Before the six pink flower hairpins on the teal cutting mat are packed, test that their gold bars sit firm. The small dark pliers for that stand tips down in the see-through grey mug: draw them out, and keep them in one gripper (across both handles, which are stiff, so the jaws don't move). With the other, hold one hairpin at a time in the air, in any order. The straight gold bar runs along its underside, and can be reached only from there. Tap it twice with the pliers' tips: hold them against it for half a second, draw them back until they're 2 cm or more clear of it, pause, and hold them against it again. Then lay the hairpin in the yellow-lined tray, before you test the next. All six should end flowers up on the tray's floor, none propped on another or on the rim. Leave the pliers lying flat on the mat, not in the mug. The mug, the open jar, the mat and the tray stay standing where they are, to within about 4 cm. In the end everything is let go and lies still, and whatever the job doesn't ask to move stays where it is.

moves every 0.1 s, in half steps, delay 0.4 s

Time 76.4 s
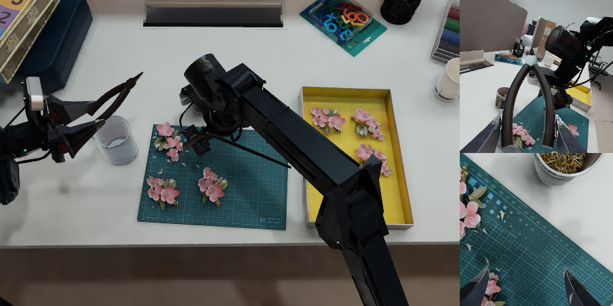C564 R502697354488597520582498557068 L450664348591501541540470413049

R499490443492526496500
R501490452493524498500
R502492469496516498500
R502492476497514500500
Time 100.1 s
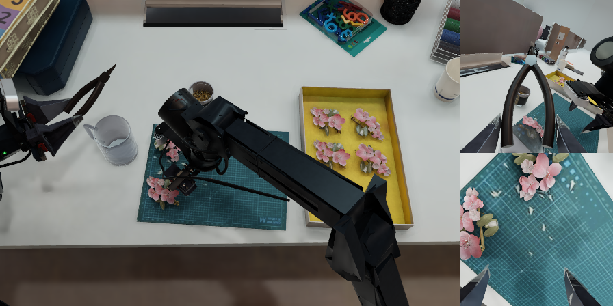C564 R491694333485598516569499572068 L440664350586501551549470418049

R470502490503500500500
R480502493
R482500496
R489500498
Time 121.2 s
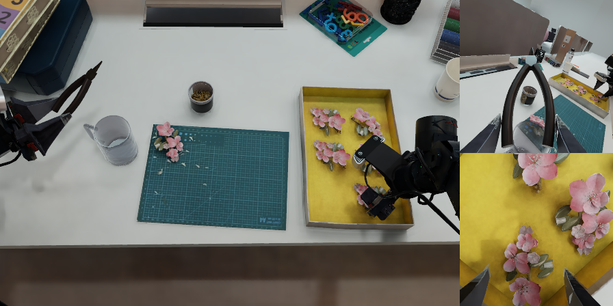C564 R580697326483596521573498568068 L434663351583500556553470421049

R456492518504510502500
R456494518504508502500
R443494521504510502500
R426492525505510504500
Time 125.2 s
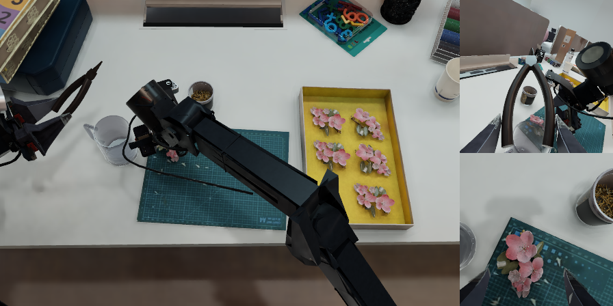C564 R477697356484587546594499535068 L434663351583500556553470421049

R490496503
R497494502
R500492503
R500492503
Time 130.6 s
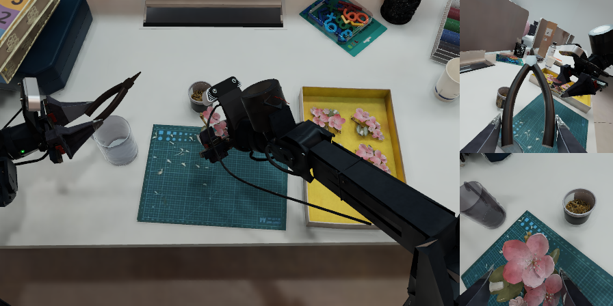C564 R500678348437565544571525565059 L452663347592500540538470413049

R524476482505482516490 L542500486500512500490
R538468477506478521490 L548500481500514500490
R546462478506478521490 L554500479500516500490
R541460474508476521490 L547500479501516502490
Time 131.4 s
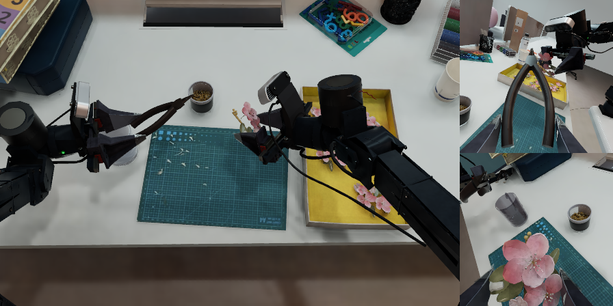C564 R516665342419547534552533579059 L471663340598500521520469407049

R508464484508466531490 L539502478500512500490
R499466488508466531490 L536504481498510501490
R494466492510466533490 L530504487498508501490
R495466494508468531490 L527498490500508500490
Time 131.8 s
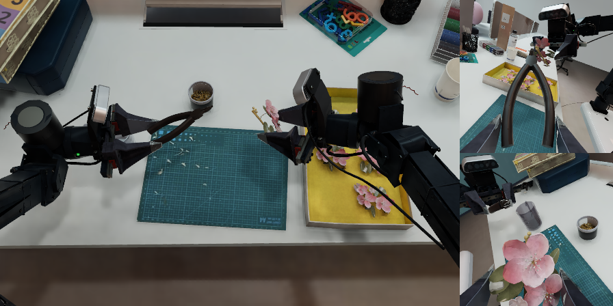C564 R524656338408531523533535588059 L480662336599500511510471405049

R498474494505474524490 L524496495
R498482494503480518490 L523496498
R498492497500488510490 L520496500500502500490
R499500498498494504490 L517496502
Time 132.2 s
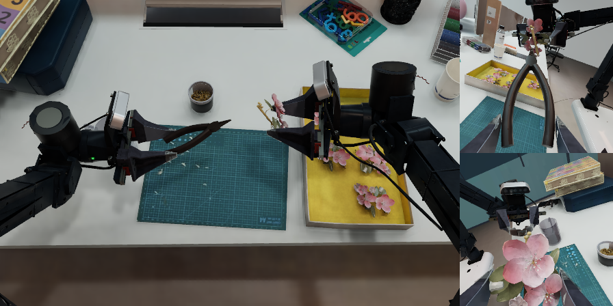C564 R524650337401514508513533594059 L486663332600500504504470405049

R499508498496496501490 L515498504
R499510498496496501490 L514500505
R499508498 L512500506
R499508498 L511500504
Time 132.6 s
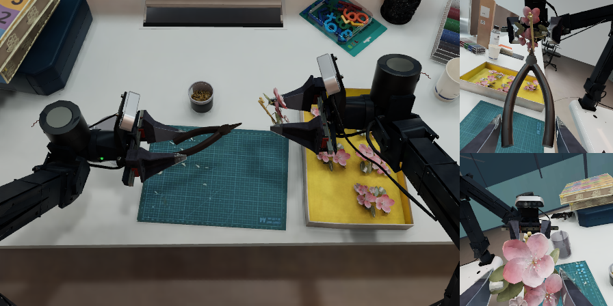C564 R524646337400504500501529596059 L489662331600500502502471404049

R500504500 L511500504
L512498506
L512498506
L512498506
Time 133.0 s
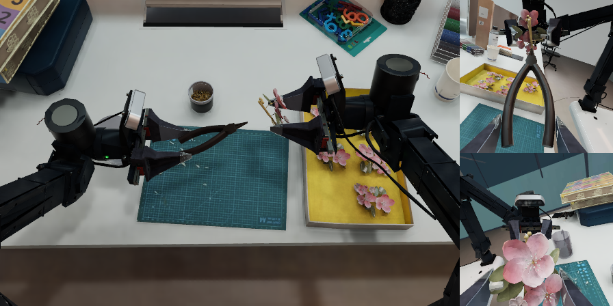C564 R524647337400504499500531595059 L492661331600500501501471404049

L509500506
L506502505
L504504505
L502502503
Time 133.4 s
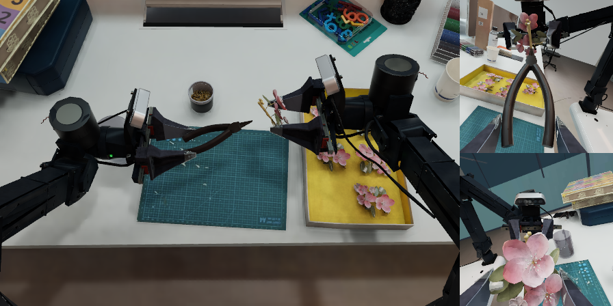C564 R524647337400504498499531595059 L494660331600500501501471404049

L502502503
L502502503
hold
hold
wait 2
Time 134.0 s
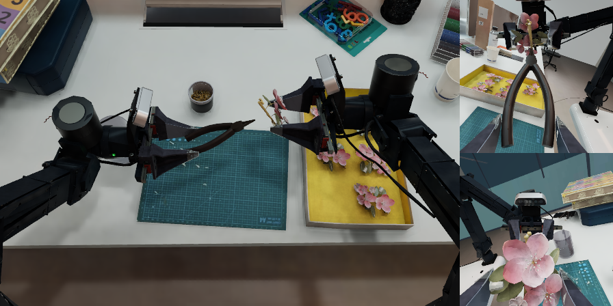C564 R524647337400504498499531595059 L495660332600500502502470405049

L504500502
L508498501
L511496502
L510496503
L510498503
L510498503
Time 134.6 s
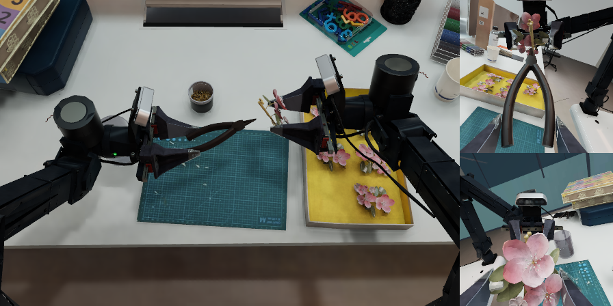C564 R524647337400504498499531595059 L495660332600500502502470405049

L510498503
L507498502
L504498502
L504498502
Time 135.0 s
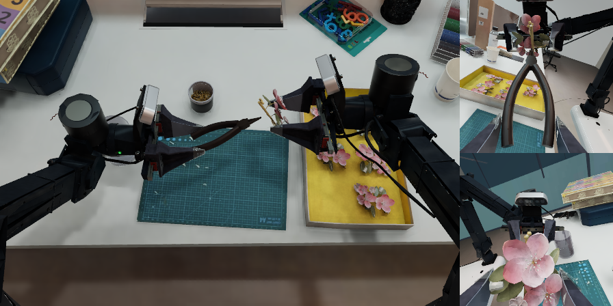C564 R524647337400504498499531595059 L497660332600500502502470405049

L506496501
L506498501
L506496501
L506498501
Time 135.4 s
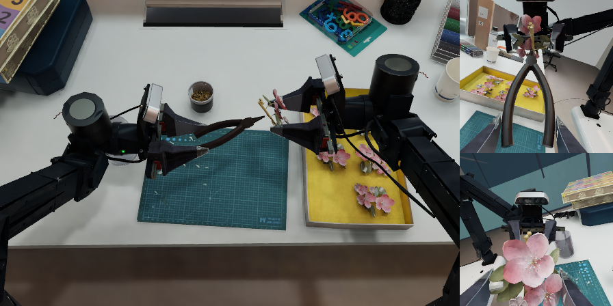C564 R524647337400504498499531595059 L498659333600500502502470405049

L506498501
L506496501
L508494501
L500500500
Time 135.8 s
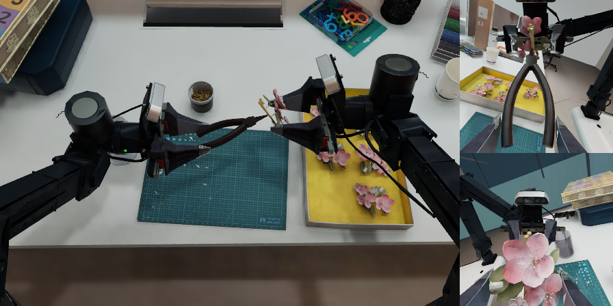C564 R524647337400504498499531595059 L499659333600501502502470405049

R498502497
R498502497
hold
hold
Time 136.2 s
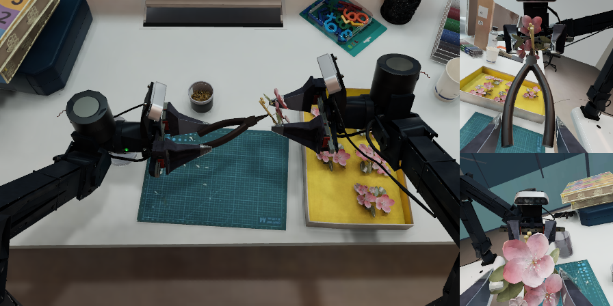C564 R524647337400504498500531595059 L500659333600501502502469405049

hold
hold
hold
L486504498
L469512496
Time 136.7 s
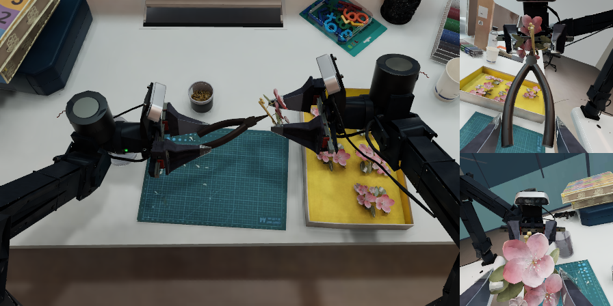C564 R524647337400504498499531595059 L500659333600501502502469405049

L460516493
R505498504 L458514491
R505498504 L476506491
R502498503 L490500493
L497498492
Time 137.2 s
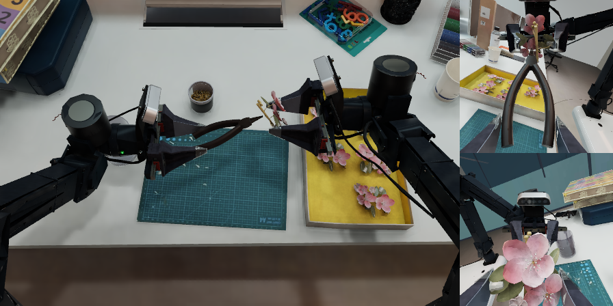C564 R523648336400504497498532595059 L497661333600500503503470405049

L497498492
L498498494
L496500495
L509496498
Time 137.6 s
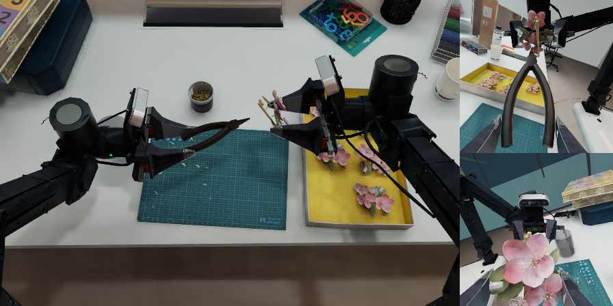C564 R524648337400504498499532595059 L493662333600500503503470405049

L520492500
L525488504
L515492506
L512496506
L513496508
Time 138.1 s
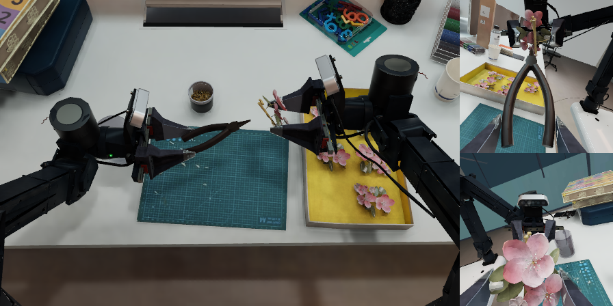C564 R524647337400504498499532595059 L493662332600500501501470405049

L515494506
L515494506
L510498507
L509498508
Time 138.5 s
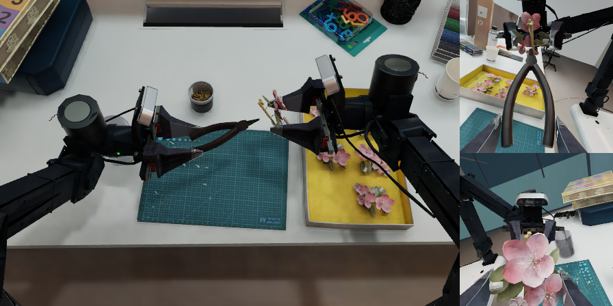C564 R524647337400504498499532595059 L497660332600500501501470405049

L509500508
L506502505
L505502504
L504502505
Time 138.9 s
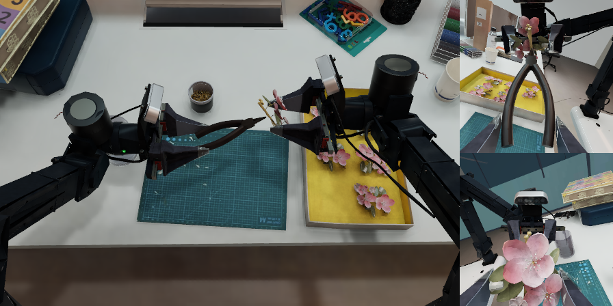C564 R524647337400504498499532595059 L499659333600500501501471404049

L504502505
L504500505
L504502505
L504500505
L502500503
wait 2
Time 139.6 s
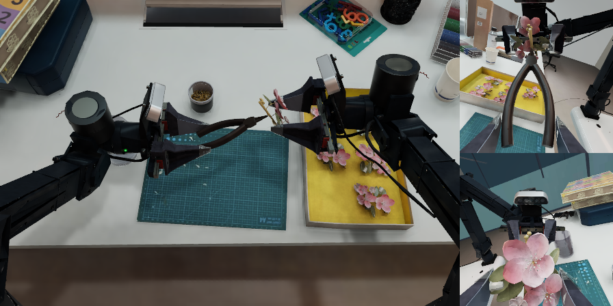C564 R524647337400504498500531595059 L499659333600500501501470405049

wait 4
R511510494498504494490 L479508498
R522522493498508487490 L456516495
R543540490496512481490 L461526495499496506490
R561552491498516477490 L477526490501496512490
R559554488498514477490 L490528487502496513490
R559556488498514477490 L493532490502494513490
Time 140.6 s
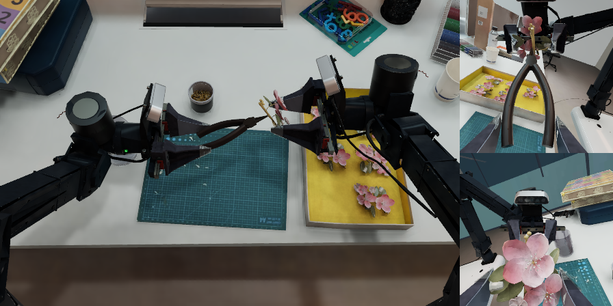C564 R525649336400507499501533594059 L497661334600501504504469405049

R559554488499512478490 L493534490504492515490
R563556487499512478490 L493532490504492515490
R565556486497512480490 L491532492504492515490
R565556486496512478490 L493532490502492513490
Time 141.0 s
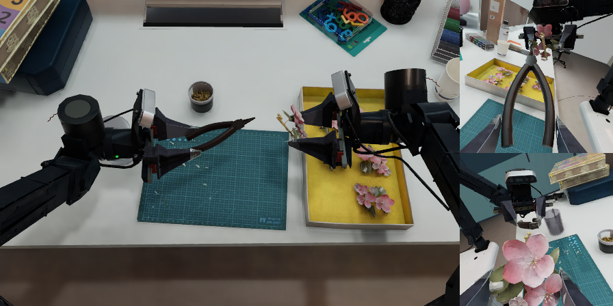C564 R535657334402520507514533593059 L495665334599508510512471405049

R562556486496512478490 L493532490502492513490
R559560485496514478490 L493530490502492513490
R558562487496516475490 L492532493504492515490
R547548492497514480490 L494526492501494512490
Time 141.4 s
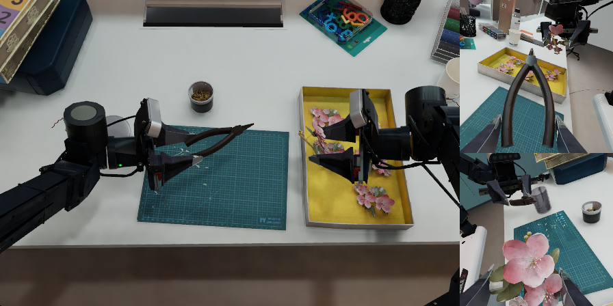C564 R545666332406532513524532592059 L494670334597517517521475406049

R530556497498514477490 L493528490502494513490
R522568499497518472490 L493532490504492515490
R517572502494520469490 L494538492503490518490
R513566508494522469490 L492540493503488518490
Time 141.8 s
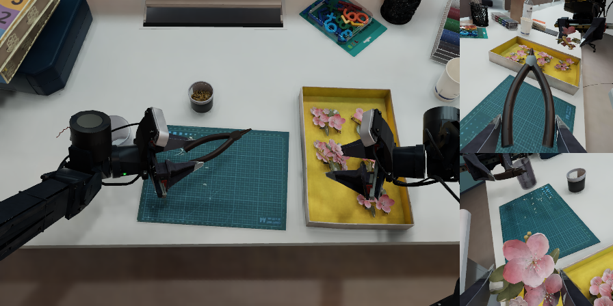C564 R555677329413545520535530589059 L494676334593526526531480407049

R510556507496522471490 L492538493503488518490
R512548506497524470490 L492538493505488516490
R513542508496524468490 L494544495505488516490
R513538508496524468490 L494552495505488516490
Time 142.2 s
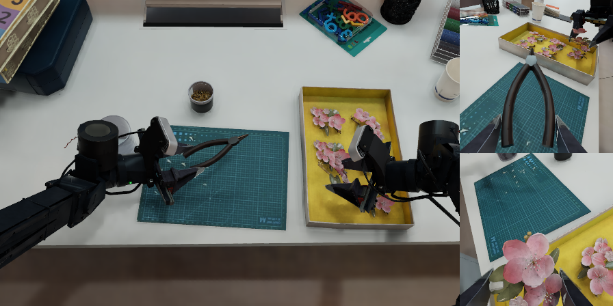C564 R557691328426562526549523584059 L493684334586537535542487410049

R515532506496524468490 L495560496504490512490
R515526506496524471490 L495560496503494508490
R515516506497518480490 L498540497
R514512505498516484490 L500526497
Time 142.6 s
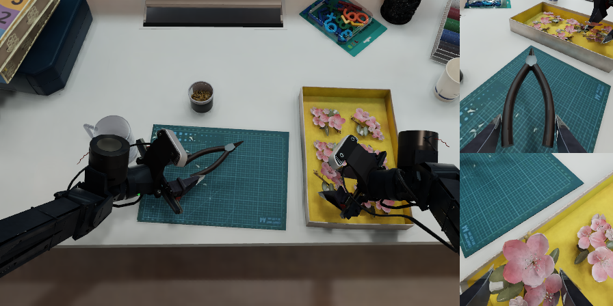C564 R557698328441574531560515579059 L492691334578545543551495414049

R512510503499514486490 L500526497
R511506502500512490490 L500520493
R512512503499508496490 L500514493
R511518504 L499512496
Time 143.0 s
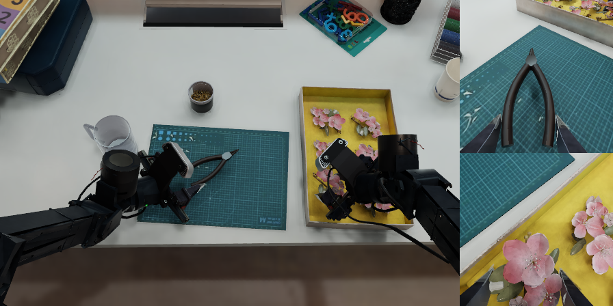C564 R558703328458584535570505572059 L491701334572549549556500417049

R510522503 L500516493
R510514503 L498510491
R508512504 L498506491
R508514504 L498510491
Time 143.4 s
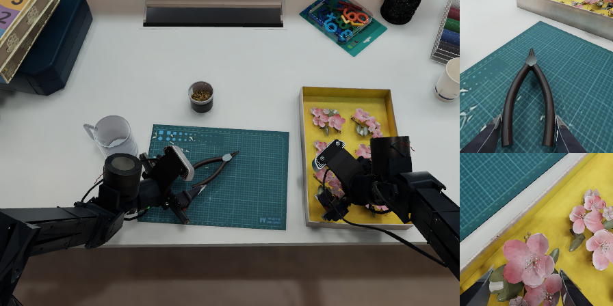C564 R558704328462586536572503570059 L492704334572549549556500417049

R510518503 L498514491
R510518503 L500512493
R510512503 L500506493
R510506503 L498502494
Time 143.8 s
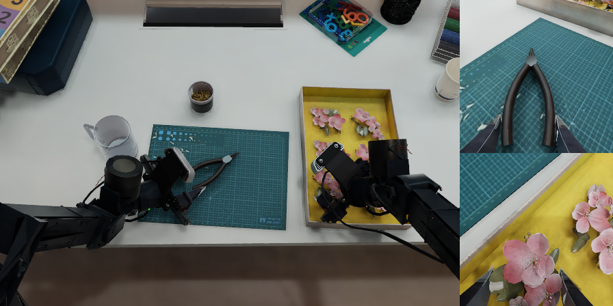C564 R558707328462586536572503570059 L491707334572549549556500417049

R510504503 L498502491
R510504503 L498502491
R507502502 L498502491
R504502502 L498502491
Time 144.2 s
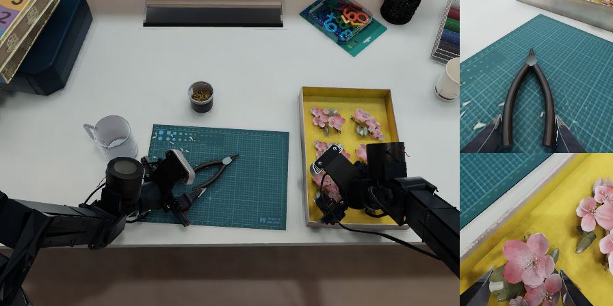C564 R558709328462586536572503570059 L492708334572549549556500417049

L501500492
L501500494
hold
R503502500500500497514 L500500500500500500516
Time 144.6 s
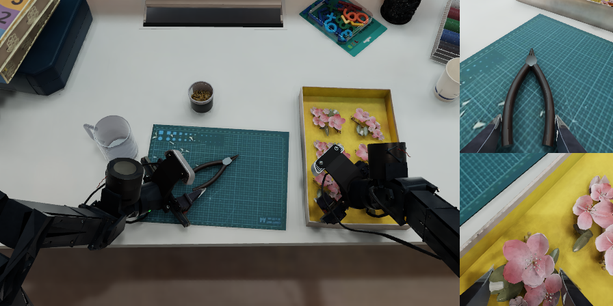C564 R559709329463586536573503569059 L491708334573549548555500417049

R503500500500500497509 L500500500501500502516
R502500499500500500506 L500500500500500503512
hold
hold
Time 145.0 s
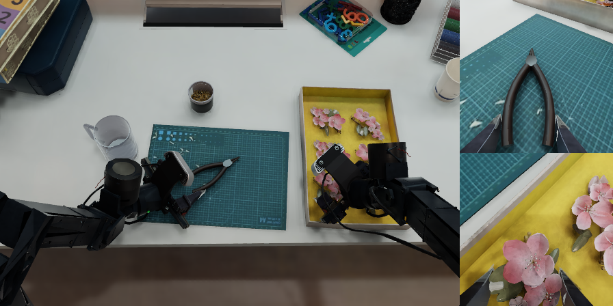C564 R559709329463586536573502569060 L492708333574548547554499416050

R496498498
R496484498 L497488500
R496468498 L494476499
R497432500 L489448496
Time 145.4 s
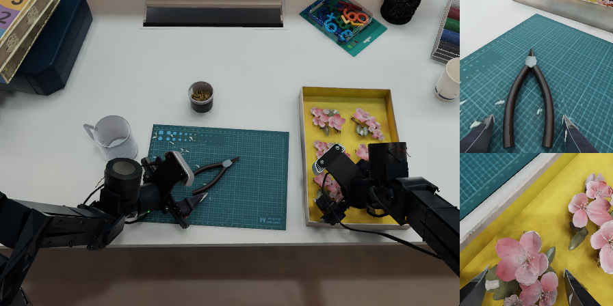C564 R560710329464586537573502568068 L492708333574549547554500416063

R498408497 L486430491
R504398489 L483416488
R510402480 L481414482
R510434480 L486432481
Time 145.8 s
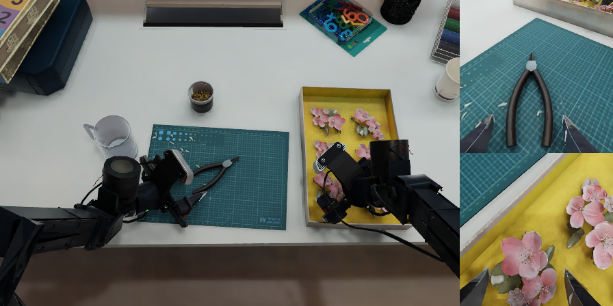C564 R560704329464586537573502568068 L491703333573549548554500416063

R504466485 L491458484
R502484489 L493476488494502499500
R501482494 L494476492
R500482497 L496476495
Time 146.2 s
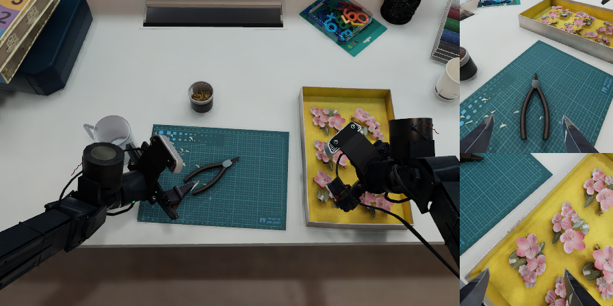C564 R561685328464585538574501568068 L487685331573547549555502416063

R499486498 L498482494
R497490500 L498486494
R497494500 L499484496
R497494500 L499482496
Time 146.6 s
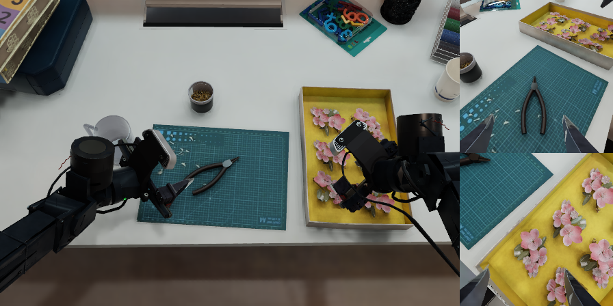C564 R562683327464586536574503568068 L486680330573548548555500416063

R497494500 L499484496
R497494500 L500490497
R497496500 L502494499
L503496498
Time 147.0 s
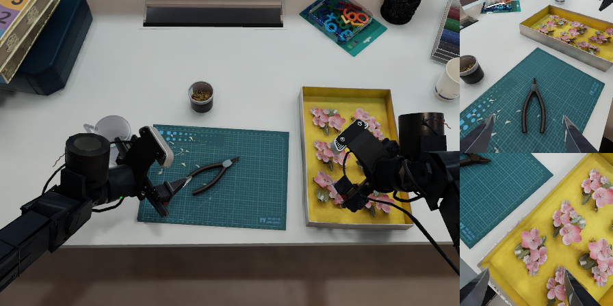C564 R562683327464586536574503568068 L485677329573548548555500416063

L503496498
L502496499
hold
hold
